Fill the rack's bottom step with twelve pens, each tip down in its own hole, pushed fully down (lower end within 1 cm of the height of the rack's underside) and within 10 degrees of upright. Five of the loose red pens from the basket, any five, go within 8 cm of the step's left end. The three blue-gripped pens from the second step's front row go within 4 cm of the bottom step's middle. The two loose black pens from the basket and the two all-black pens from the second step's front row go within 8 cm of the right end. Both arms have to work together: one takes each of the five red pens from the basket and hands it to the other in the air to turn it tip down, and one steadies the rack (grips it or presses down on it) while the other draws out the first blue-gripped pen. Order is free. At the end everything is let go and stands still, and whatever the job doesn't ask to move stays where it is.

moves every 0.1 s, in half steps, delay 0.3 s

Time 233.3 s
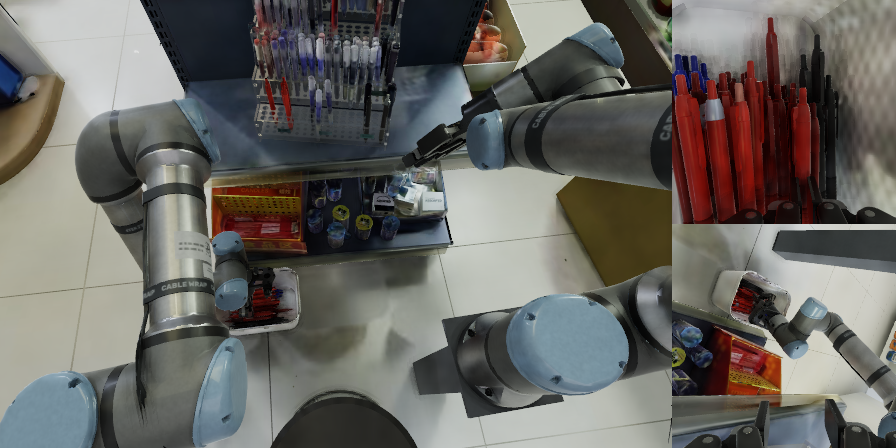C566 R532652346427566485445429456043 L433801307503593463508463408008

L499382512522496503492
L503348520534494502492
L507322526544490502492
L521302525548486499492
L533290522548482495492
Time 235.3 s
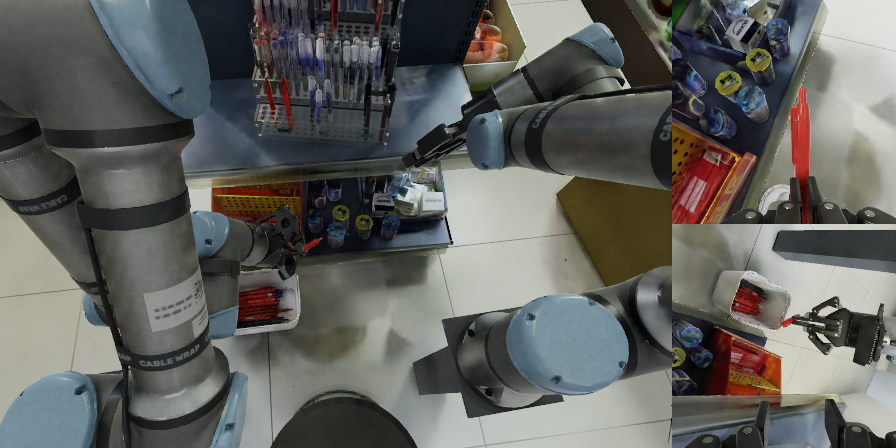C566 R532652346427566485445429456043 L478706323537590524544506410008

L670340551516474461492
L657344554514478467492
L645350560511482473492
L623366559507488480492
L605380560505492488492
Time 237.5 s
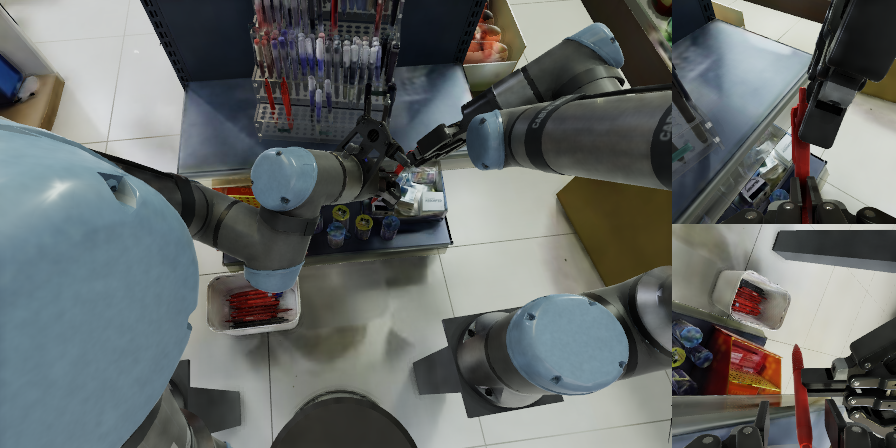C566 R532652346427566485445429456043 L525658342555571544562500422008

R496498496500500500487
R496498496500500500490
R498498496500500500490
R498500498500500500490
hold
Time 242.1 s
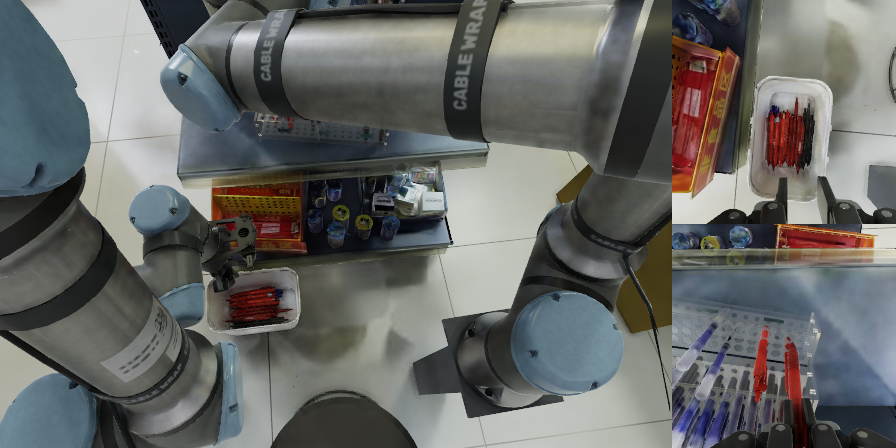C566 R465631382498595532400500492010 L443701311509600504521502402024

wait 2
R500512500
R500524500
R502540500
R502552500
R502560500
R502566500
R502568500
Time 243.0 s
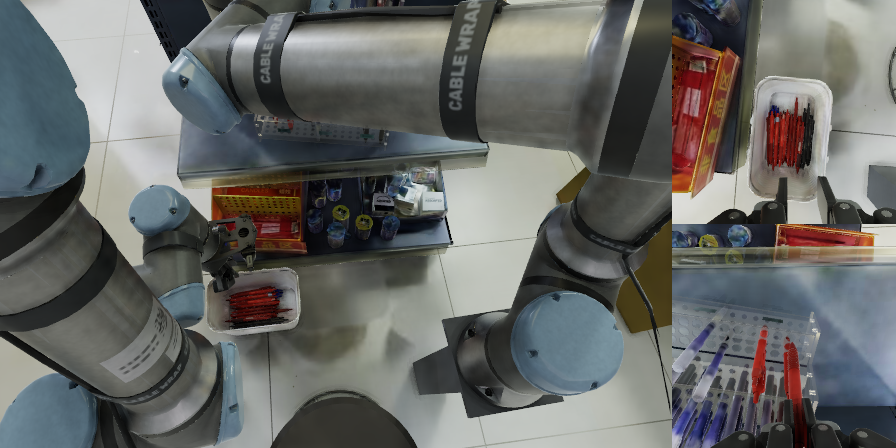C566 R464633382497595533400500492010 L443701311509600504521502402024

R502568500
R502562498
R502556498
R502548498
R502544498
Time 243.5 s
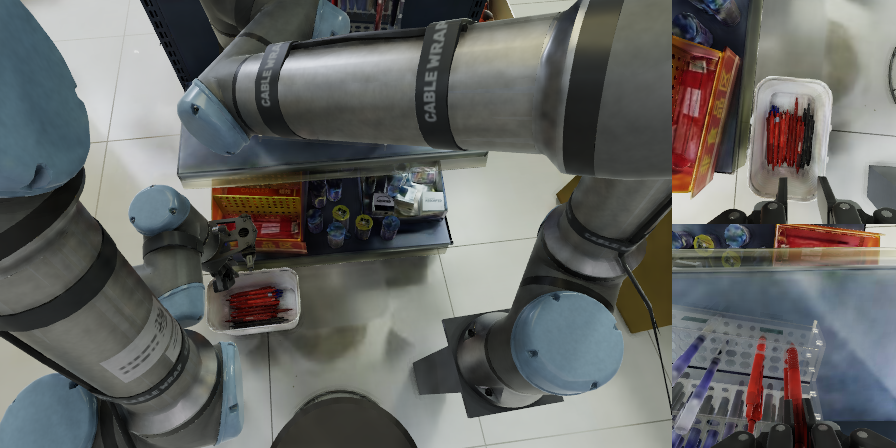C566 R464643382497595533400500492010 L443701311509600504521502402024

R502532498
R502522498
R502514498
R502508498
R502504500
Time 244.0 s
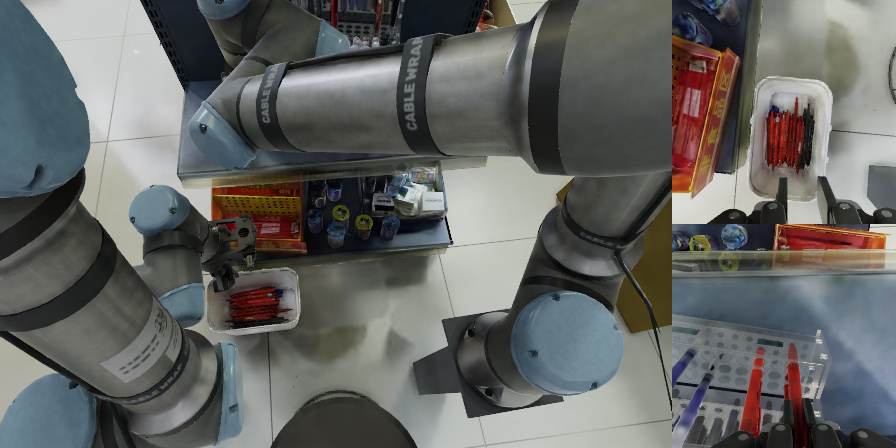C566 R464649382497595533400500492010 L443701311509600504521502402024

hold
hold
hold
hold
R500496500502500500514
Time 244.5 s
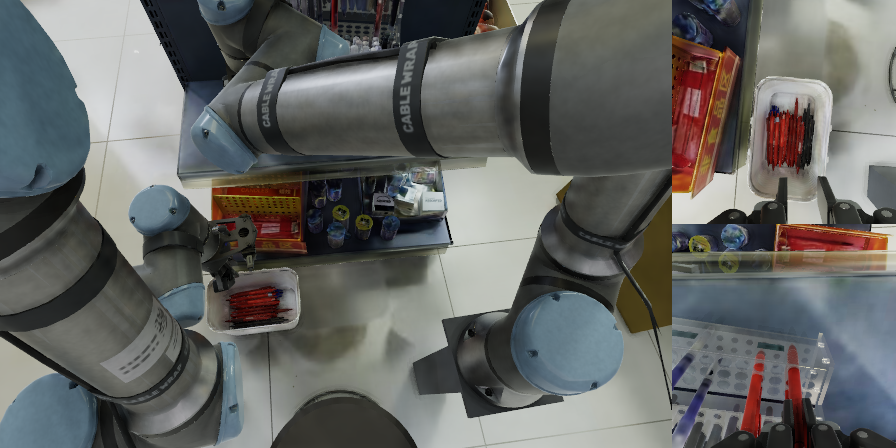C566 R465651382497595532400500492010 L443701311509600504521502402024

R500494500502500500506
R498480496502500500506
R498464492502500500506
R499444486 L490526499498502502500
R497428482 L482550499496504502500
R505426476498498506500 L464598498490506503500
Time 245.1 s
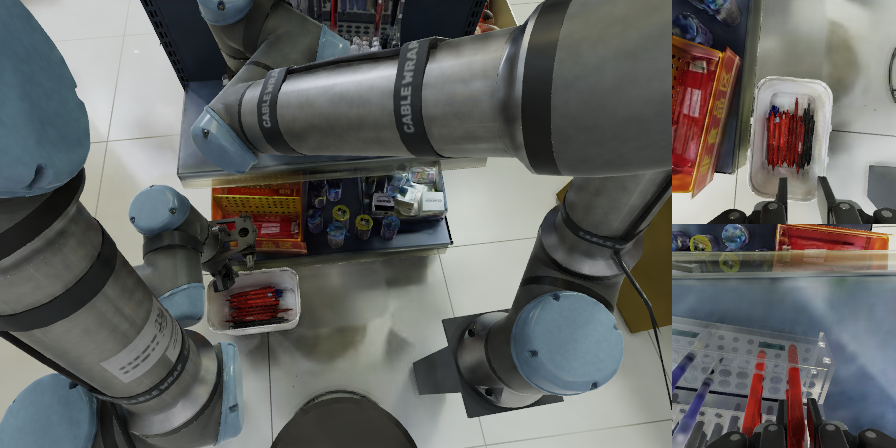C566 R465650382498594533400501492017 L443701311509600504521502402024

R516428471497494510500 L448636499486508505500
R532442462495490516500 L436670497482510507500
R548454455493484522500 L428694496480512507500
R579468442488478531500 L428710492480512507500
R604476429486472539500 L428718490482512507500
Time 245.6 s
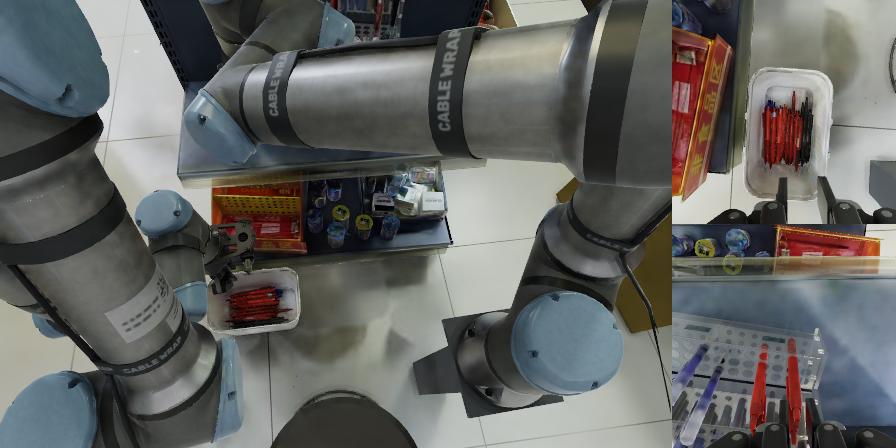C566 R466641379496595532400499491015 L440711311508600500518499402024

R624490423484466545500 L435722486484510505500
R638502419483464549500 L441726485486510505500
R653522418481462551500 L449720483490508503500
R664536421481462553500 L455714482492506504500
R675550419481460555500 L463690482494504502500
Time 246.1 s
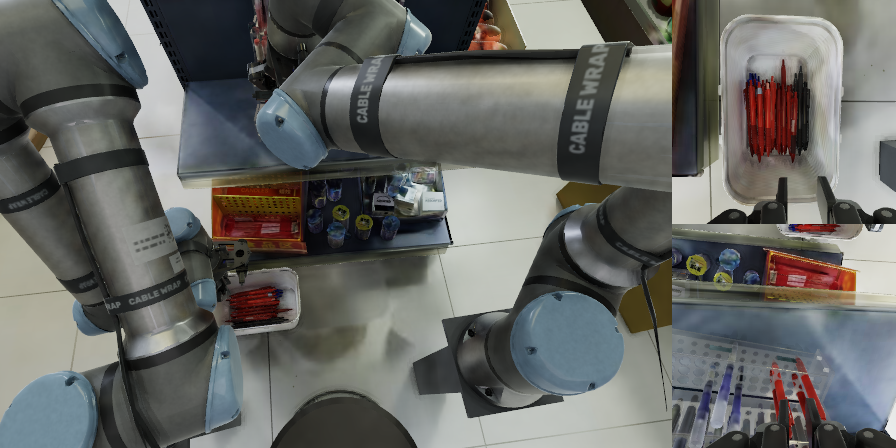C566 R480637369475594523405479478015 L428745310503599489512489401024

R683556418481460557500 L469668484494502502500
R681558420481460557500 L477632487
R676556421483462555500 L480602491
R658550430485466549500 L486566493
R639542439488470545500 L492540496
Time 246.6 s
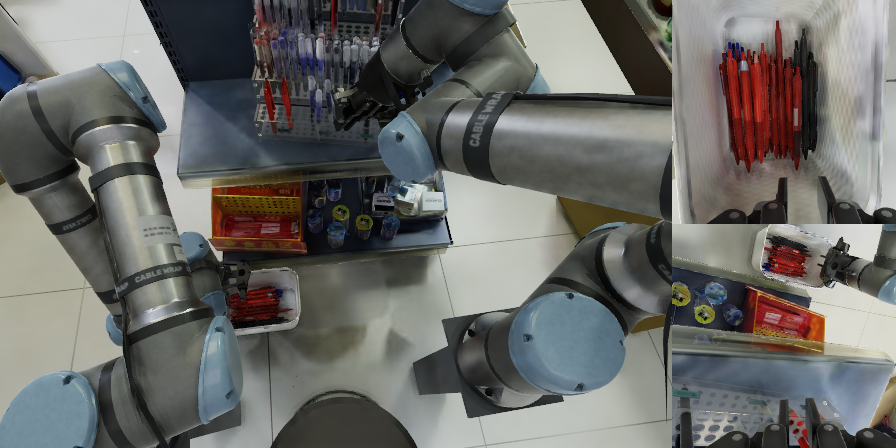C566 R503643359450586507418455465015 L423772309502599486509486402024

R609532452490478536500 L496522498
R584524464493484528500 L498510500
R553516477495490520500 L498504500
R533510486495494512500
R516506493498496506500
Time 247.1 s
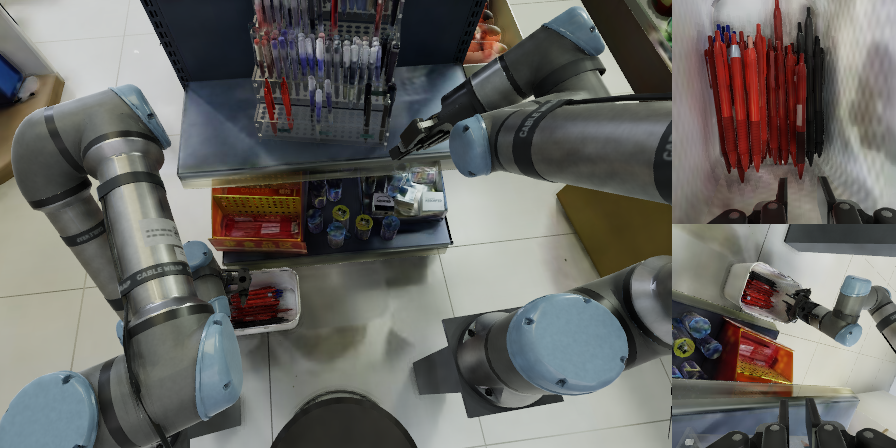C566 R528651348430570488440433456015 L421782308502599485509485402024

R508502496
hold
hold
hold
hold
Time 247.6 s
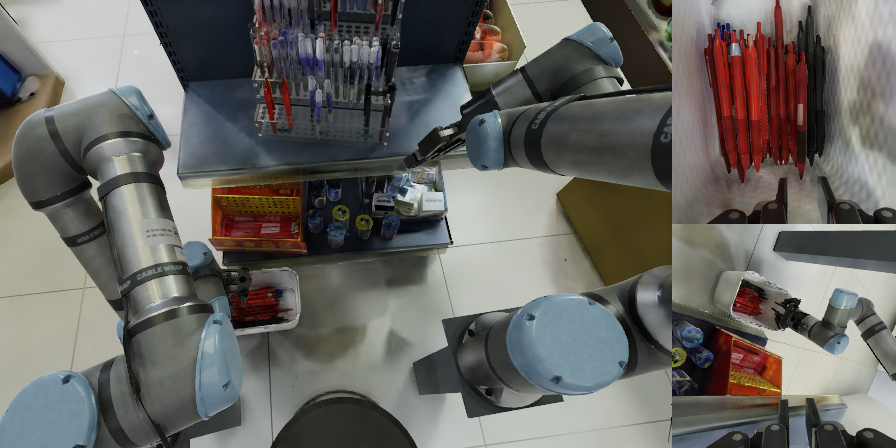C566 R532652346427567485444429456015 L421782308502599485510485402024

hold
L516524493496502500490
L533548488492502500490
L549574483486502499490
L561592477484502499490
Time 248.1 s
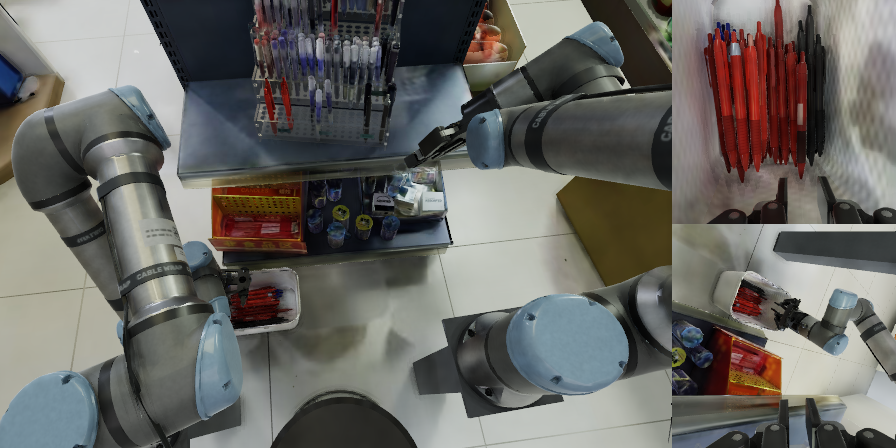C566 R532652346427567485445429456015 L421782308502599485510484402024

L555594479484500499500
L547592482488500499500
L533578488492500500500
L521564491
L512546495
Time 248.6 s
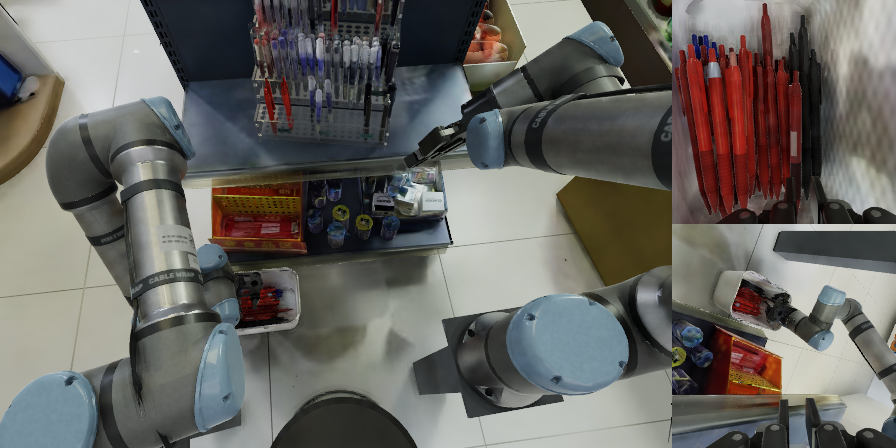C566 R532652346427567485445429456015 L428794305502597478509477403014

L506532498
L504522498
L502516500
L502510500
L502506500
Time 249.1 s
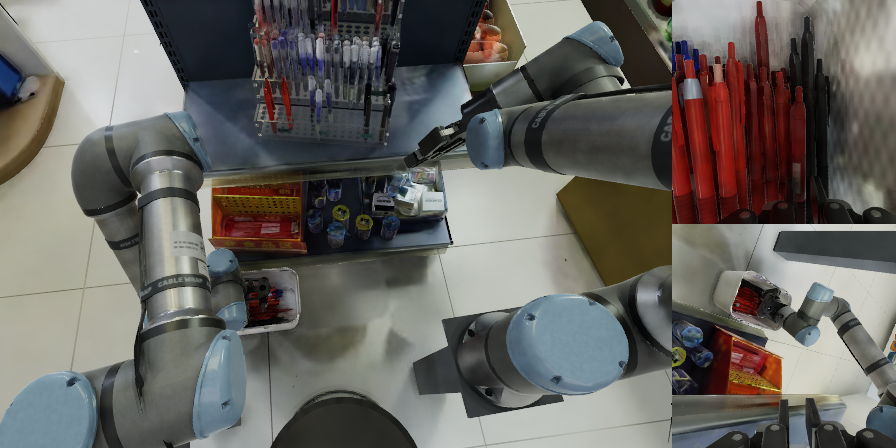C566 R532652346427567485445429456015 L430802304502597476509476403014

L502504500
hold
hold
hold
hold
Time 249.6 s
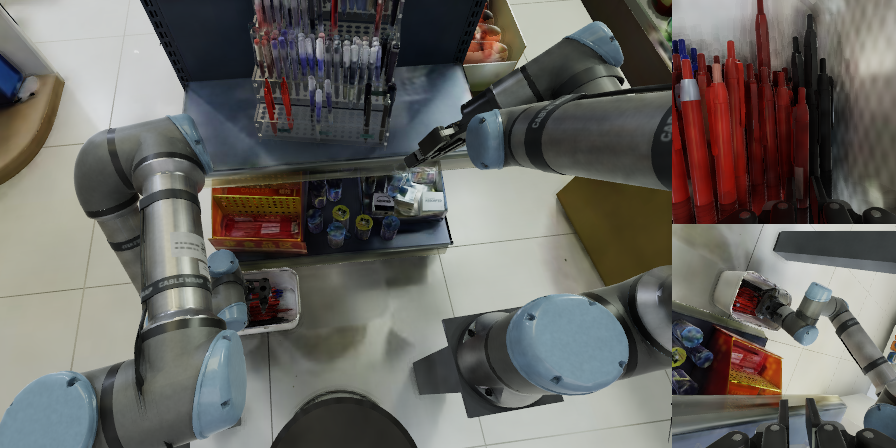C566 R532652346427567485445429456015 L431803304502597476509476403014

hold
L500500500500500500486
L500498500500500500486
L500498500500500500486
hold
L500498500500500500491
L500498500500500500491
L500498502500500500491
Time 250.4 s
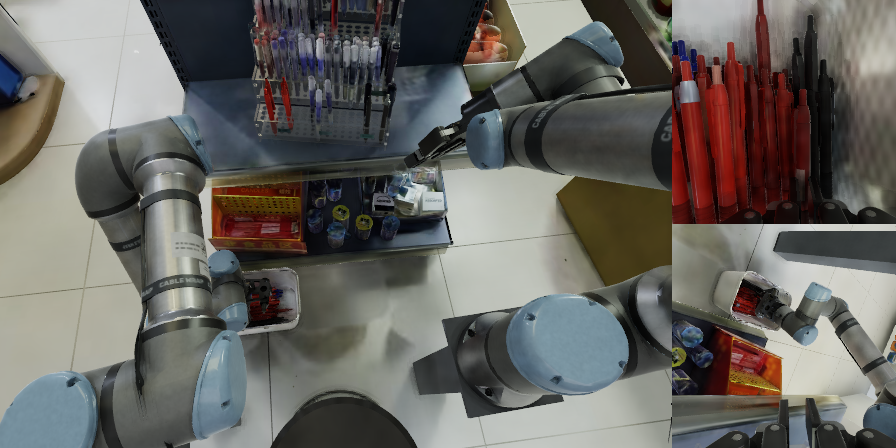C566 R532652346427567485445429456015 L431803304502597476509476403009

hold
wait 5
R500500500500500500528 L500480502
R500500500500500500528 L500460506
R500500500500500500528 L501420514504498500491
R500500500500500500528 L503390522508498500491
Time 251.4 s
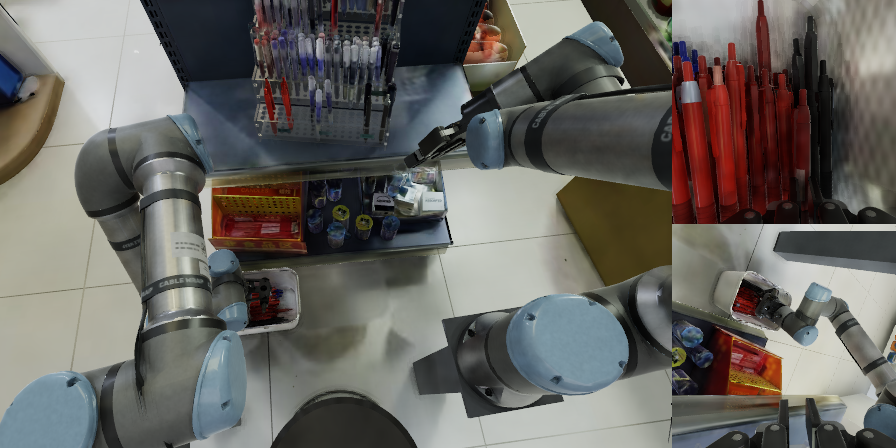C566 R532652346427567485445429456015 L431803304502597476509476403009

R500500500500500500513 L510348533518496501491
L516318543526494501491
L528294542530488498491
L540280538534486496491
L557274527535480488491
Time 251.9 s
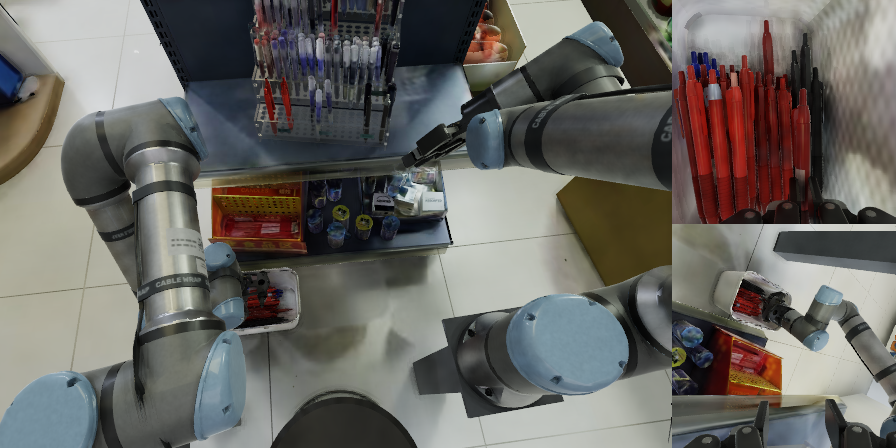C566 R532652346427567485445429456044 L431788307502598480510480403009

L569272520533478482491
L589278517531476476491
L603284518530474472491
L623296525526472467491
L639306531524472465491
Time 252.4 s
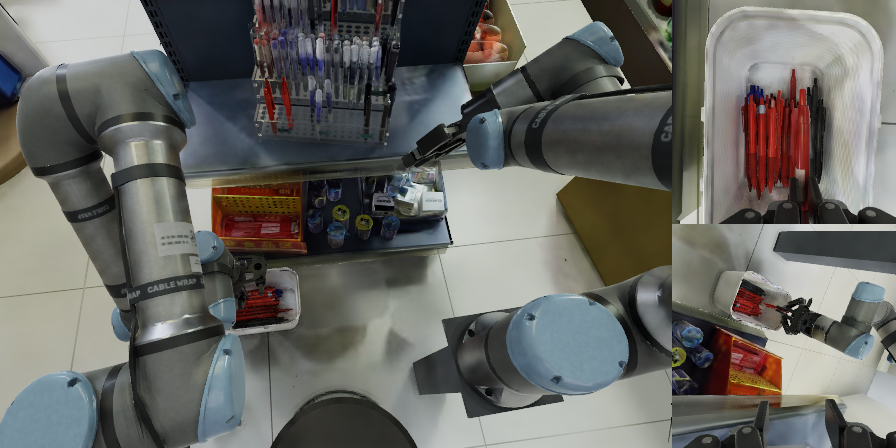C566 R532652346427567485445429456044 L438758312507600496517495402009

L654316538522472463491
L664326543520472461491
L672332545518472459491
L674334547518472459491
L676336547516472459491
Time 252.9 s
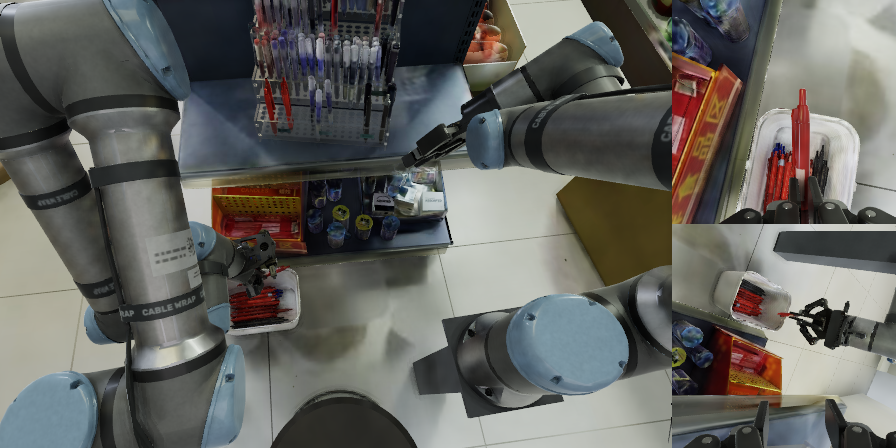C566 R532652346427567485445429456044 L456728317523597512531504405009

L678336550516472459491
L678336552516472457491
L678336552518472457491
L678336552518474457491
L676336551518474459491
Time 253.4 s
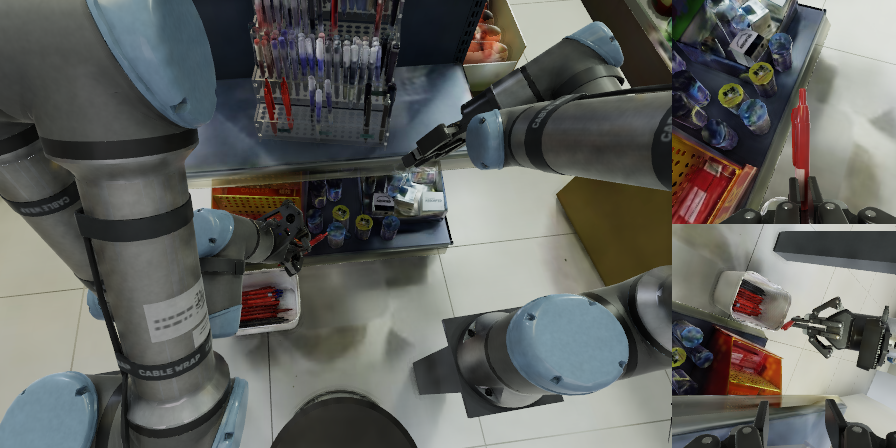C566 R532652346427567485445429456044 L482703325539588526546505411009

L665340555516478465491
L653346560512482471491
L629360561507488480491
L611374560505492488491
L583398551502496494491
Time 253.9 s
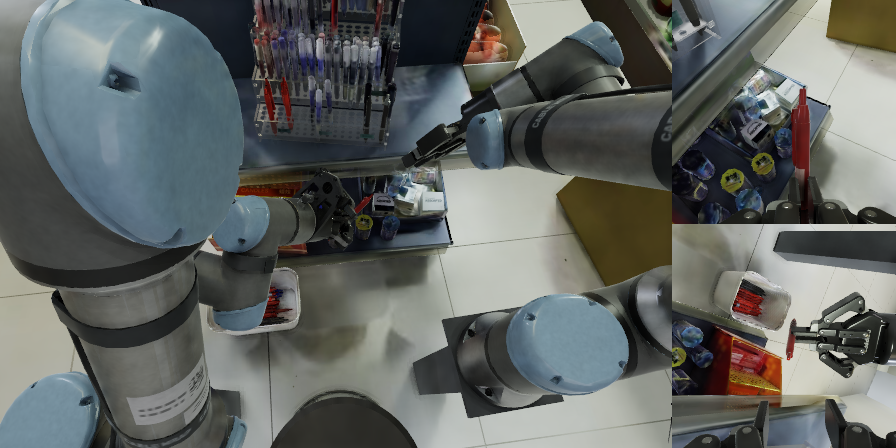C566 R532652346427567485445429456044 L508679333552576540559502419009

L564420543
L541446528
L525468519
L513482511
L508492506
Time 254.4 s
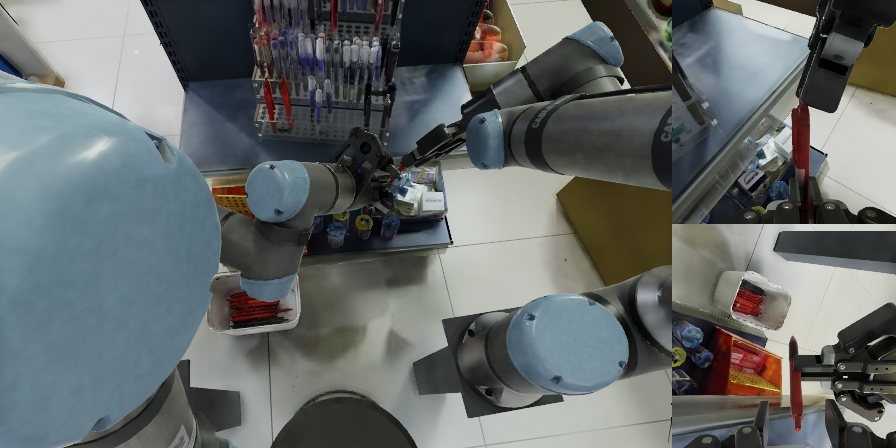C566 R532652346427567485445429456044 L524661341555571544562500422009

L504496504
hold
hold
hold
hold
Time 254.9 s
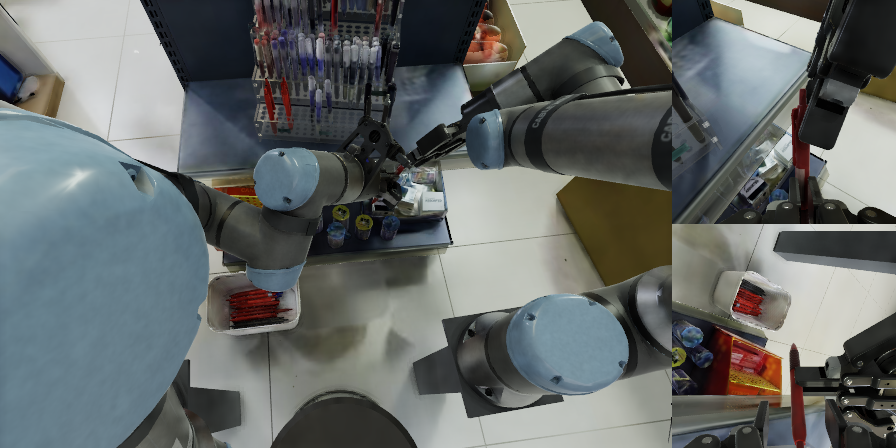C566 R532652346427567485445429456044 L526659343555571544562500422009

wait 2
R498500500500500500460
R498500500500500500460
R498500500500500500460
R496500500
R498500498500500500471
R498500498500500500487
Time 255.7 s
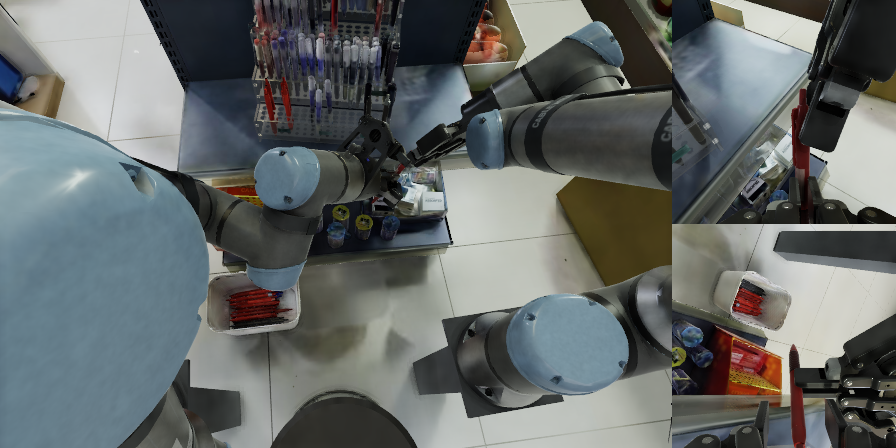C566 R532652346427567485445429456029 L526659343555571544562500422009

R498500498500500500490
R500500500500500500490
R500500500500500500490 L498500498500500500515
L498500498500500500515
L485500487500500500515
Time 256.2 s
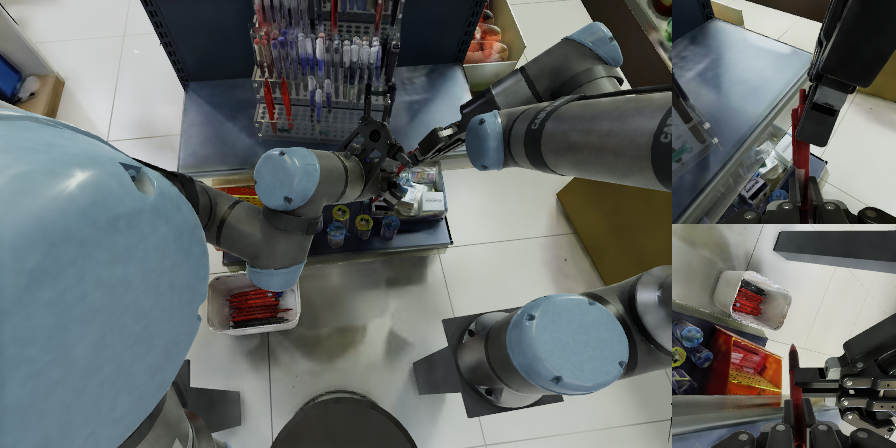C566 R531652346427567485444430456010 L526659343555571544562500422009

L471500476500500500515
R476490509502506492490 L450502465500500500506
R453480518505512484490 L432506454500502502500
R406462533512524467490 L414522451495506510500
R369444545517534453490 L402536451493510516500
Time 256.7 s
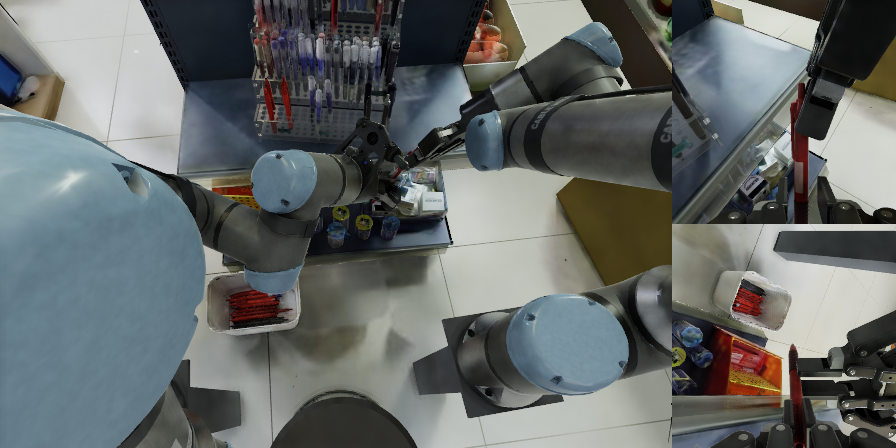C566 R531652346427567485444430456010 L524659341555571544562500422024

R337430557521544443490 L377558447489518525500
R314418566525550437490 L355576444486522533500
R304410570529552435490 L335592439482528539500
R298404569530554433490 L321602434480530543500
R312410564529550437490 L313606430480532545500
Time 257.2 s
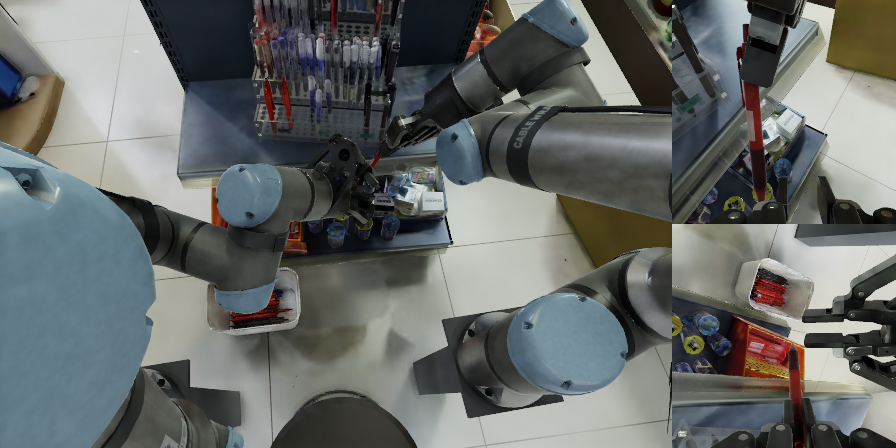C566 R517647351441580497427444460010 L511663334552576540559502419024

R327414557527546441490 L310610428478532545500
R353428552523538451490 L306610428477534547500
R373440547520532457490 L306610426477534547500
R399458557516526465490 L312606428480532545500
R418472568514522471490 L317602430480532545500
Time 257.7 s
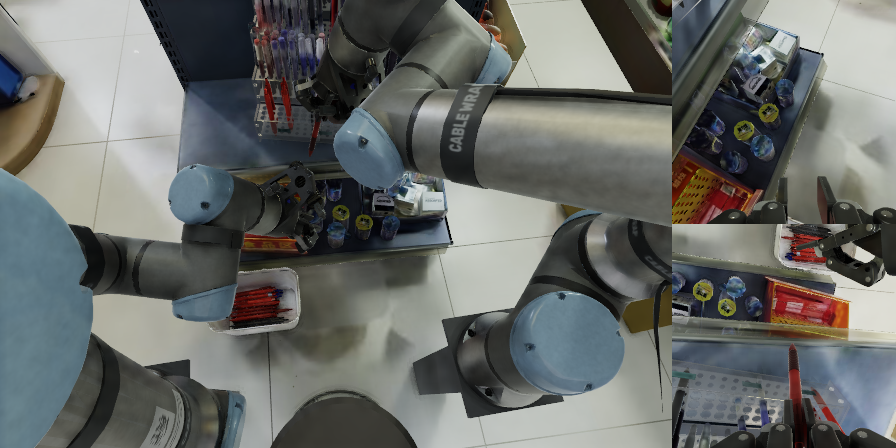C566 R487634362477595522404481479010 L481680324536590523544506410024

R444490581509516478490 L337592437482528539500
R465504592507510484490 L357580444482524535500
R481512587503506490490 L386562458487520527500
R494516580502504494490 L412548467489514521500
R499514558 L443532477493510514500
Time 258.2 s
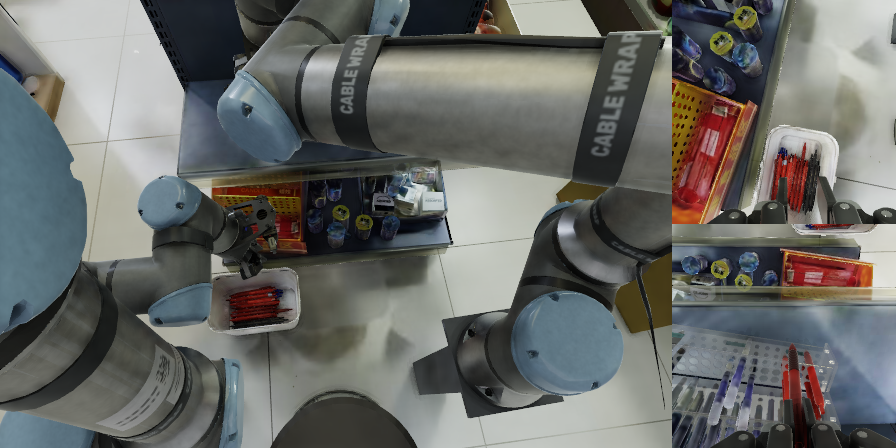C566 R474629370494595530401497490010 L457694315519598511529505404024

R502510538 L465520486496506508500
R501504522 L482510493
R501502512 L490506495
R500500506 L496502498
R500500504
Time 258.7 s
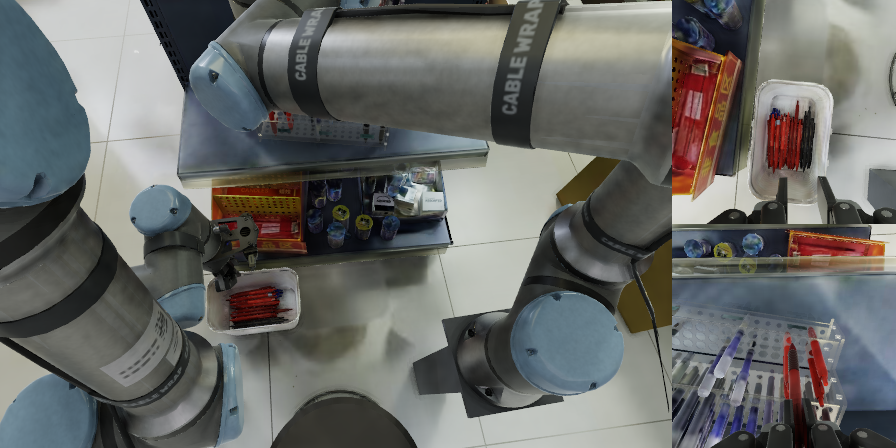C566 R473631380498595531400500492010 L444701311509599504521502402024

hold
hold
hold
hold
hold
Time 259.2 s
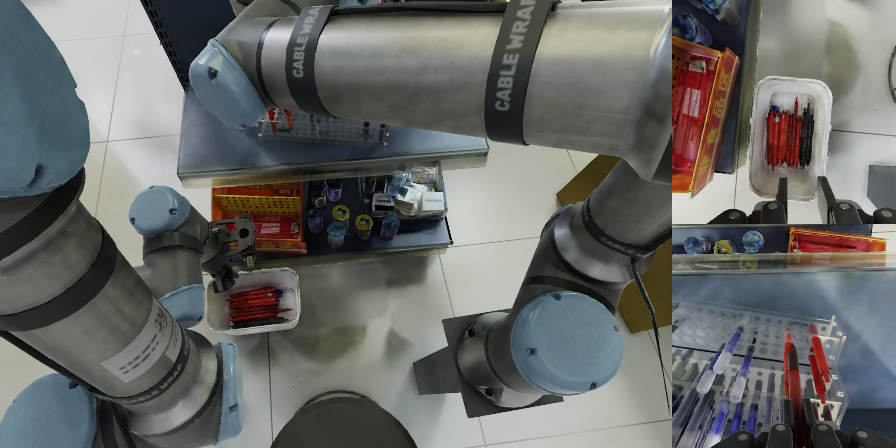C566 R473631382498595531400500492010 L443701310509600504521502402024

R500510500
R502522500
R502538500498500500490
R504552498
R502560498
R502566498
R502568498
R502570498
R502564496
